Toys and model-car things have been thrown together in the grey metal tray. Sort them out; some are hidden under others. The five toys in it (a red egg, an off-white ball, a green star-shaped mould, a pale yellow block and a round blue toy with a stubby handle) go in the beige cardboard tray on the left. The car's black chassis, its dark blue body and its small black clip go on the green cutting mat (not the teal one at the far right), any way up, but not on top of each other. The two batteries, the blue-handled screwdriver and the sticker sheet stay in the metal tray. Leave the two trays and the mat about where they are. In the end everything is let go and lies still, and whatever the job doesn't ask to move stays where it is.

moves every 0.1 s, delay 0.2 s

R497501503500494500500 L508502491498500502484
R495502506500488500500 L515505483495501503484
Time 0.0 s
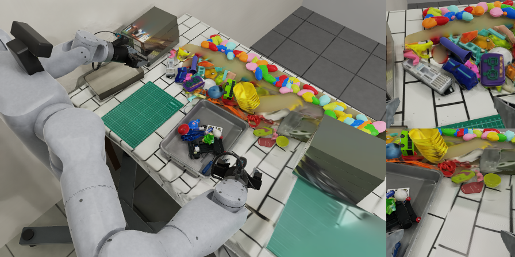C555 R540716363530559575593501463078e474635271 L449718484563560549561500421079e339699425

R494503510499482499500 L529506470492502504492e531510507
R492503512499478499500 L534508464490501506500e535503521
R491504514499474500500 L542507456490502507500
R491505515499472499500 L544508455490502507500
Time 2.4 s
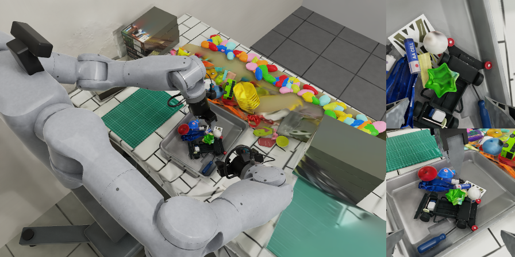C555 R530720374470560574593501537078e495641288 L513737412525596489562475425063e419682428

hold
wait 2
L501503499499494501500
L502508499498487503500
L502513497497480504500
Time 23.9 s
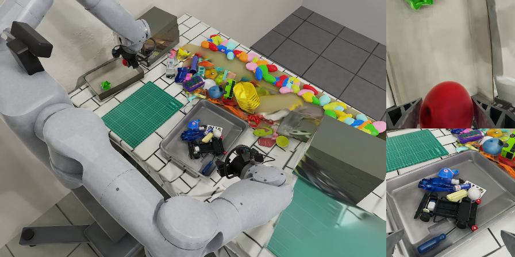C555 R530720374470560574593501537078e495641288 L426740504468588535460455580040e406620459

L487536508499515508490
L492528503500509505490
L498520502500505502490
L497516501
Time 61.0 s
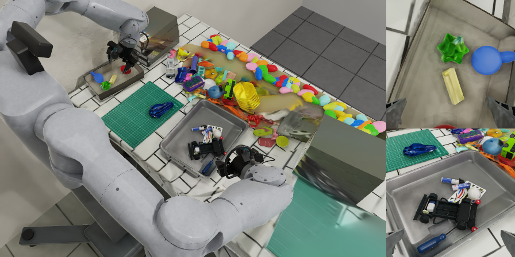C555 R530720374470560574593501537078e495641288 L419742492459591496421467552068e389637469

L547499454499513491500
L548499454499513491500
L548499454499513491500
L548500453499513491500
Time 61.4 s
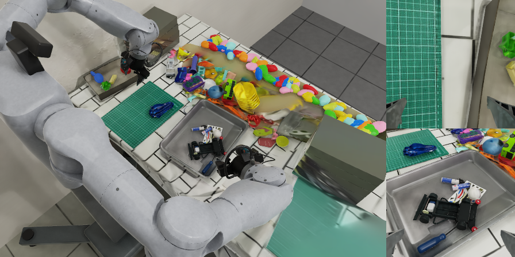C555 R530720374470560574593501537078e495641288 L439741475471596502428477566068e394634467

L547501452499513491500
L547501452499513491500
L546501452498512491500
L546501452498512491500e524512485
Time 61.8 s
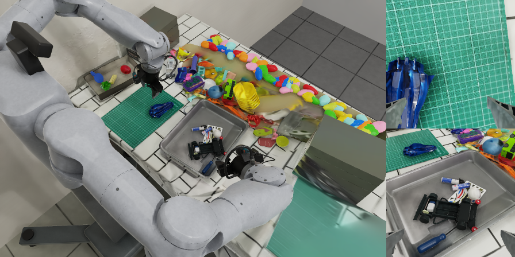C555 R530720374470560574593501537078e495641288 L458741457485599505439486578068e403635463

L547500454499512491500e525514483
L547501452499512491500
L547501452499512491500
L547501452499512491500
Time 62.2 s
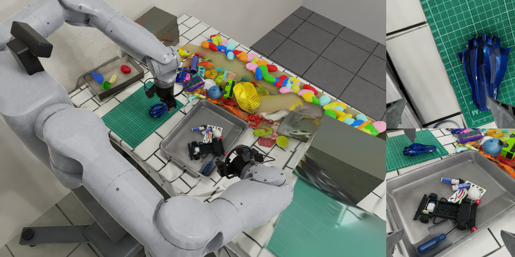C555 R530720374470560574593501537078e495641288 L478741439499600506453494588068e414639457

L547501453499513491500
L546501452499513491500
L542504456499511492500
L538507460499510493500
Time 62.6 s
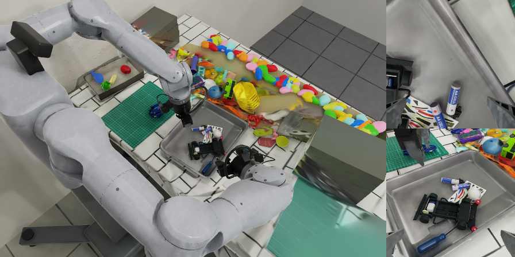C555 R530720374470560574593501537078e495641288 L497741420514599504469500595068e424643446

L528508470499507495500
L520507478499505497500e508517482
L510505490500503498500e503512491
L502502493
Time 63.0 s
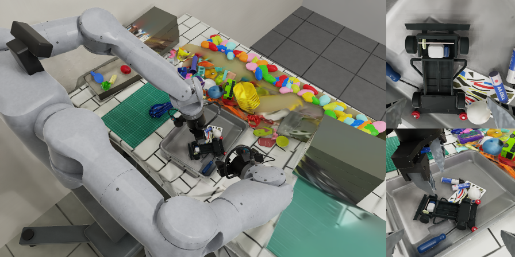C555 R530720374470560574593501537078e495641288 L512743407523597501482503598068e431647435

hold
hold
hold
hold
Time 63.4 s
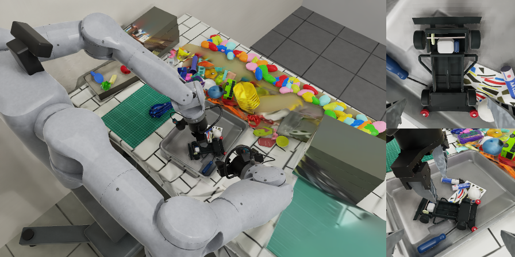C555 R530720374470560574593501537078e495641288 L513744404524597500484504599068e432651433

L503510501
L506520502501499500500
L507528500
L508530497501499501500
L505526498
L503521497
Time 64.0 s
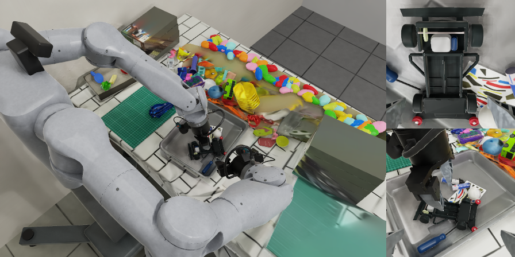C555 R530720374470560574593501537078e495641288 L516752406525597502483503598068e433655428

L502515499
L502511499
L502510498e498513489
L501510498e498513489
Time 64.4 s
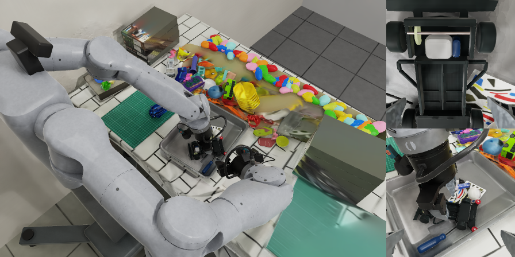C555 R530720374470560574593501537078e495641288 L518759406524597502482502598068e434661421

L499507495
L500502497
L500500498
L500500497
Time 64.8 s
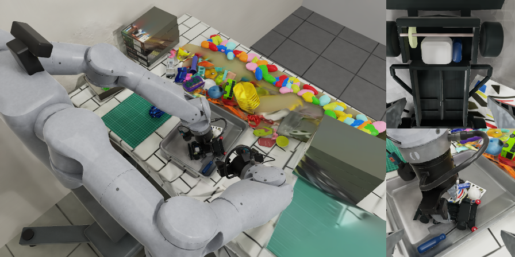C555 R530720374470560574593501537078e495641288 L518762406524597503482502598068e434664418

L500500497
L500500498
hold
hold
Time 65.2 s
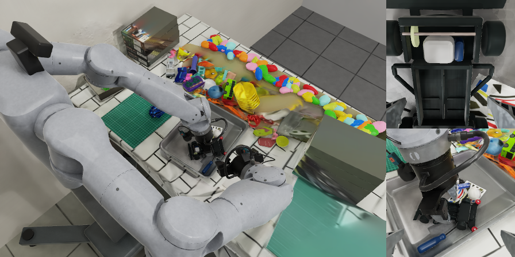C555 R530720374470560574593501537078e495641288 L518762405524597503482502598068e434664418

L500500499500500500460
L500500499500500500460
L500500500500500500460
L500500500500500500460
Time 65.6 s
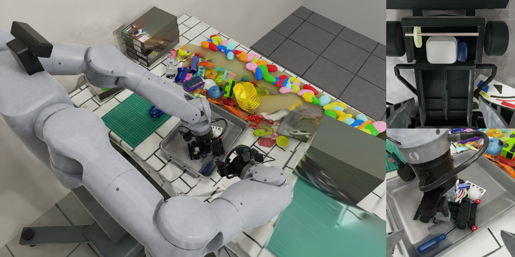C555 R530720374470560574593501537078e495641288 L518762405524597502482502598053e434664418

L500500500500500500460
L500500500500500500460
hold
hold
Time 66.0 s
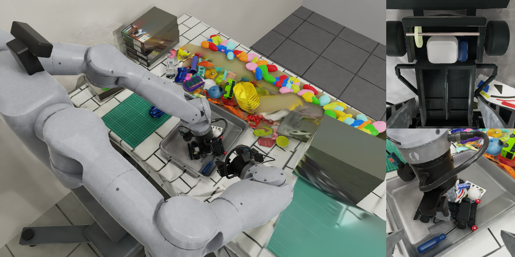C555 R530720374470560574593501537078e495641288 L518762405524597502482502598052e434664419

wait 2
L500489500
L500478500500501500490
L496462505500509500490
L490453509501517500490
L471460519501521499490
L454471524501524499490
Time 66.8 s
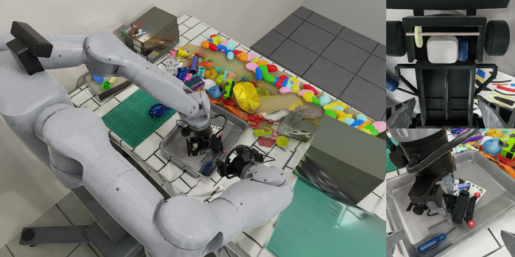C555 R530720374470560574593501537078e495641288 L516752404523597500492502600052e432657427

L442486530501522501490
L439495531501520501490
L437500530501519501490
L437500529501519501490e462466531
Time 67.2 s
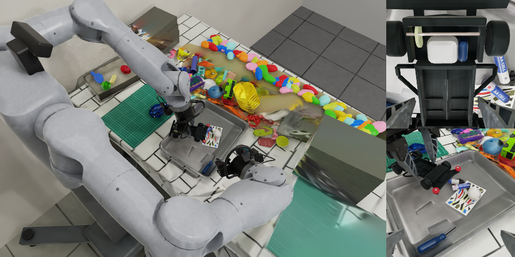C555 R530720374470560574593501537078e495641288 L498742412523597493525501597052e421643449

L437499528500519501490e463464525
L437498531501519501490
L438499530501518501490
L437499528501518501490
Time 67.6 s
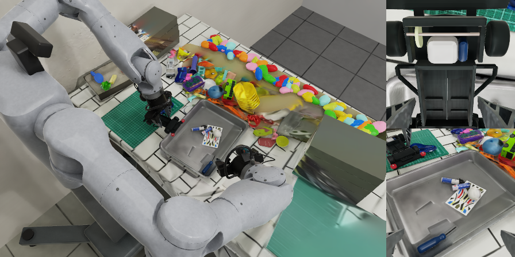C555 R530720374470560574593501537078e495641288 L473743422519597487553501585052e406632461

L438504527500520501490
L439509526500521501490
L454525519501520501490
L470538511501519501490
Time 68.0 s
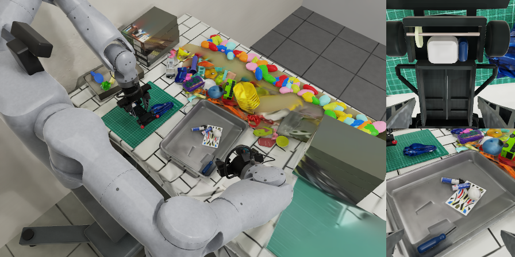C555 R530720374470560574593501537078e495641288 L448744433514597483577500564052e392624467

L484536503500514502490
L492529500500508502490
L499521499500504500490
L499517498
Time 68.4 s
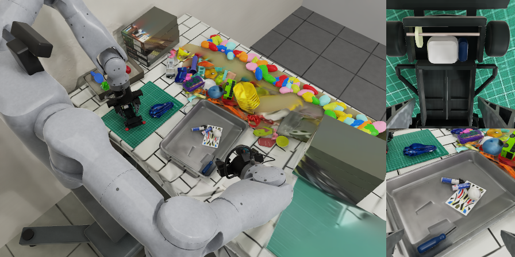C555 R530720374470560574593501537078e495641288 L438756437509598481590500544052e392627467

L499509499
L499503499
hold
hold
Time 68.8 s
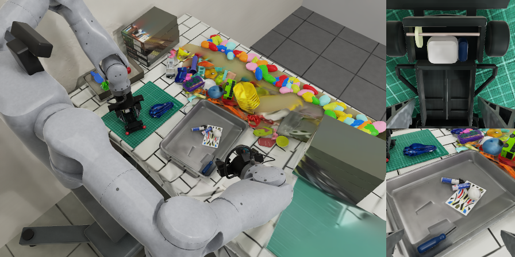C555 R530720374470560574593501537078e495641288 L437762436509598481591500542052e395631467

L500500500500500500514
L500500500500500500514
L500500500500500500511
hold
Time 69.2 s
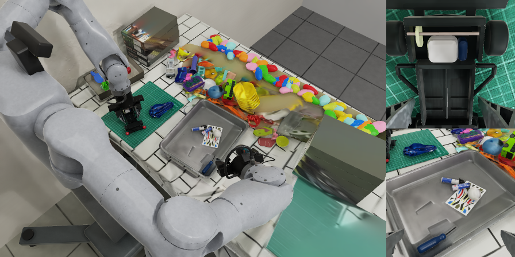C555 R530720374470560574593501537078e495641288 L437762436509598481591500542058e395631467

hold
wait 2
L499488501
L499477502500499500500
L507462503500492498500
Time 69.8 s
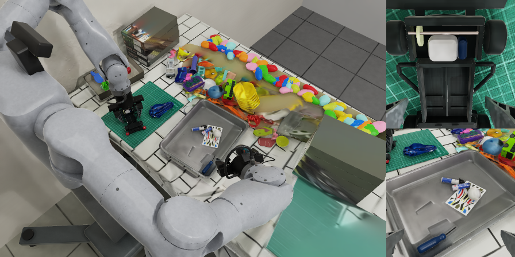C555 R530720374470560574593501537078e495641288 L437761436508598481591501542064e394630467

L515454503500486497500
L539466496499484495500
L557482491499484495500
L563493487500485496500
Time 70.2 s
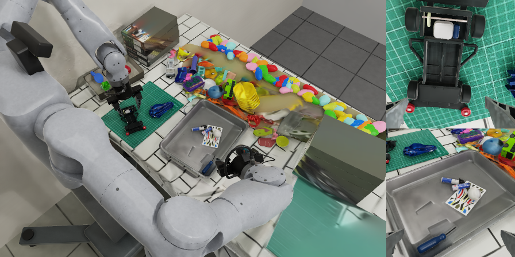C555 R530720374470560574593501537078e495641288 L442747437513597482584499555064e390622467

L564496486500486496500
L564498484499486496500
L564498485499486496500
L564498484499486496500
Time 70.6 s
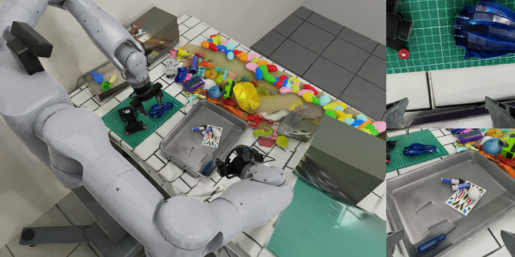C555 R530720374470560574593501537078e495641288 L467744433523596486568495573064e399627464

L564498484499486496500
L564499484499486496500
L563500484499486496500
L557504485499487497500
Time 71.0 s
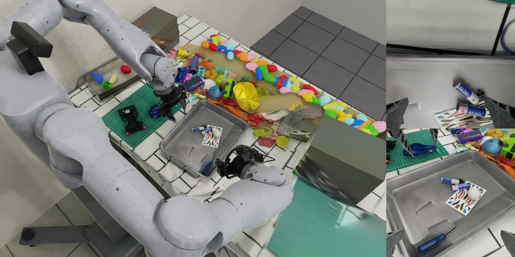C555 R530720374470560574593501537078e495641288 L493743428530595491550492586064e413637457

L552509487499488497500
L539510490500490498500
L527509491500493499500
L514505495499497499500
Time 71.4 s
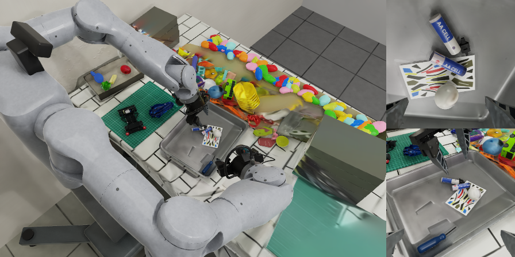C555 R530720374470560574593501537078e495641288 L515745424536593497533490594064e425646445

L504502497
hold
hold
hold
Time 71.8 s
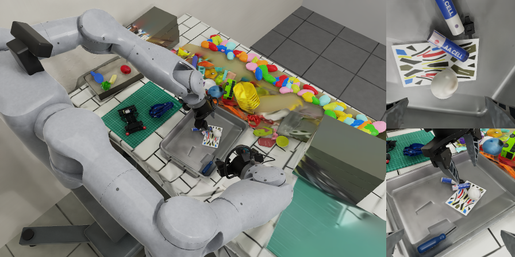C555 R530720374470560574593501537078e495641288 L521747422537593498529491595064e429651439

L504512499500500500487
L509523497500500500487
L508528496500500501492
L508526497
L507520499
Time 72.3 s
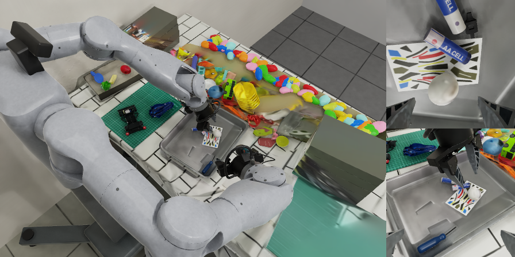C555 R530720374470560574593501537078e495641288 L523752421537593498529491595052e430655434

L505515498
L504512499
L504511499
L502507499
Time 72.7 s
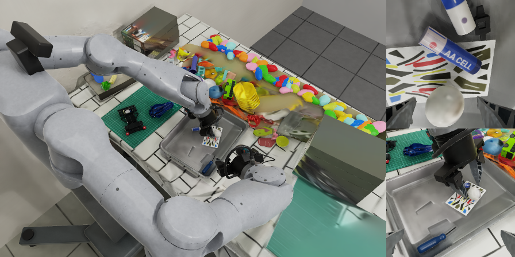C555 R530720374470560574593501537078e495641288 L526760421537593498529491595051e432662425

L500502499
hold
hold
hold
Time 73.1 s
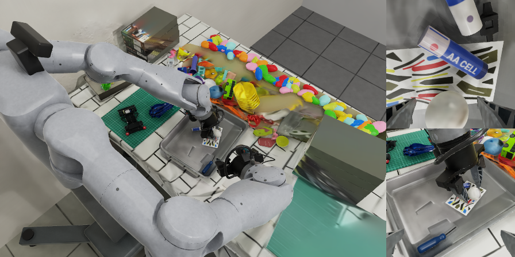C555 R530720374470560574593501537078e495641288 L527762420537593498529491595051e433664421

hold
L500500501500500500460
L500500501500500500460
L500500500500500500464
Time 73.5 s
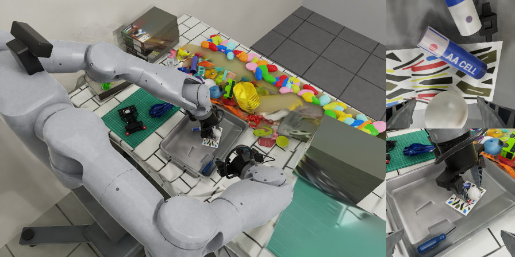C555 R530720374470560574593501537078e495641288 L527762421537593498529491595044e433664421

L500500500500500500468
L500500500500500500468
L500500500500500500468
hold
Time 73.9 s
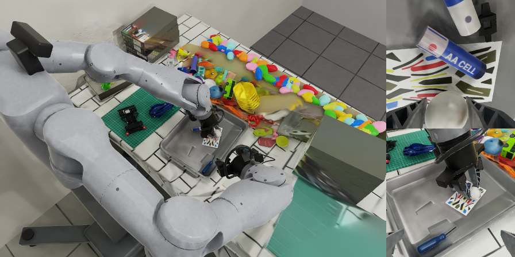C555 R530720374470560574593501537078e495641288 L527762421537593498529491595032e433663422

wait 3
L500489500
L500477500
L498459504501502502490
L495449506502503505490
L480452519503504506490
L464462530503505506490
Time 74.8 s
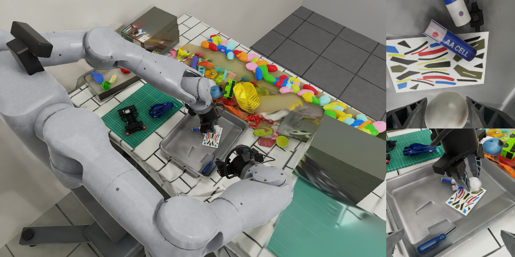C555 R530720374470560574593501537078e495641288 L525751421534594498531491595032e432655430

L452480541503505507490
L448492543503504506490
L444500544503504507490
L445500544502504507490e474469524
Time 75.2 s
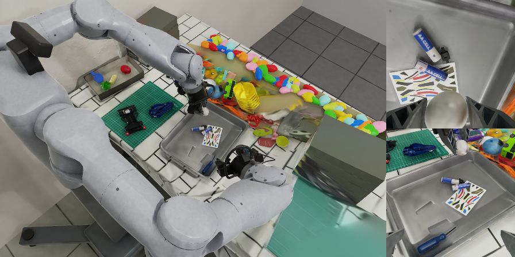C555 R530720374470560574593501537078e495641288 L510739433525597499538491592032e425639445

L445499543502503506490e475468519
L444499545504503506490
L444499544503504507490
L444499543502504507490
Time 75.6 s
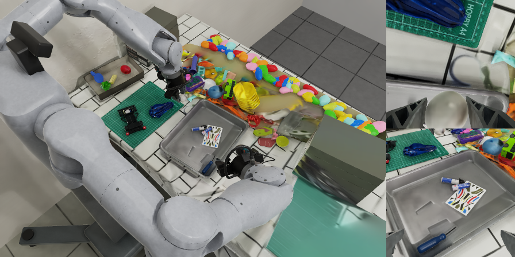C555 R530720374470560574593501537078e495641288 L488739450516599501544492589032e414628455

L445499543503503506490
L445500543503503506490
L445500542502503507490
L444499542502503507490
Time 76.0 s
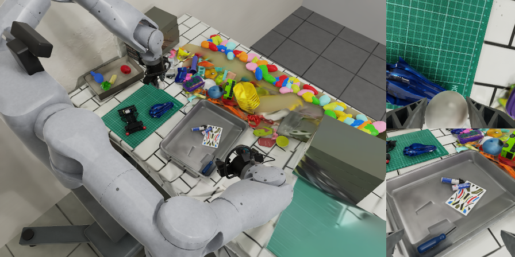C555 R530720374470560574593501537078e495641288 L465739467507600504551493586032e402621461

L444499542503503506490
L444499542503503506490
L446508540502503507490
L448516540503503508490
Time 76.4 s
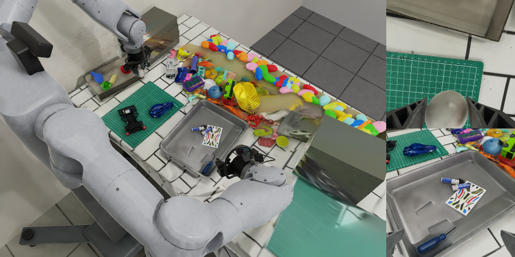C555 R530720374470560574593501537078e495641288 L443739484499600507557495582032e393617464

L462533528503503508490
L475545517502503507490
L488542506501503505490
L494532502501502503490
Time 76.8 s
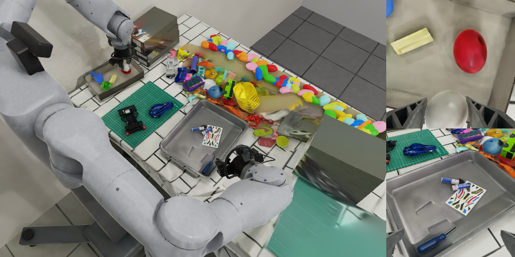C555 R530720374470560574593501537078e495641288 L426748497489599512561497579032e390620466

L499523500
L500518499
L500509499
L501503499
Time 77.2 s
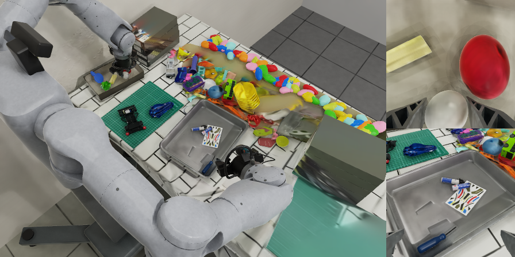C555 R530720374470560574593501537078e495641288 L423760499486598513563499578032e394630467

hold
hold
hold
hold
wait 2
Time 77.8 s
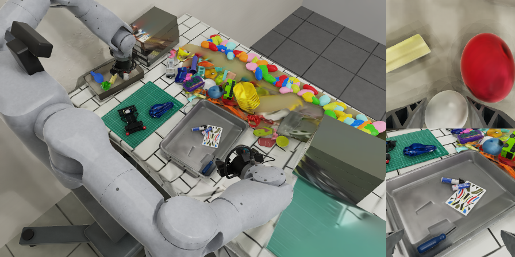C555 R530720374470560574593501537078e495641288 L423761498486598513563499578032e395632467

hold
L500500500500500500514
L500500500500500500514
L500500500500500500511
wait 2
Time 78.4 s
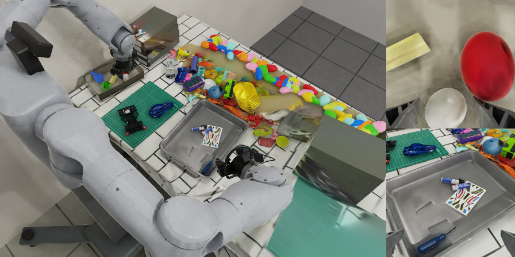C555 R530720374470560574593501537078e495641288 L423761498486598513563499578044e395632467

hold
hold
L501488499
L501476499
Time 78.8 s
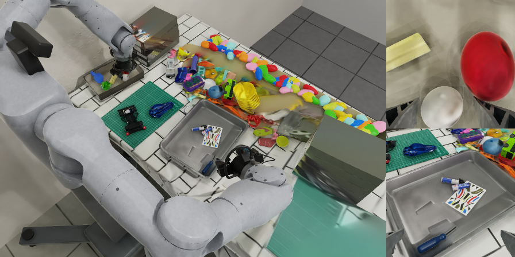C555 R530720374470560574593501537078e495641288 L423761498486598513563499578045e395631467

L505459498499495498500
L508450495498492496500
L528461483499490494500
L544477471498489494500
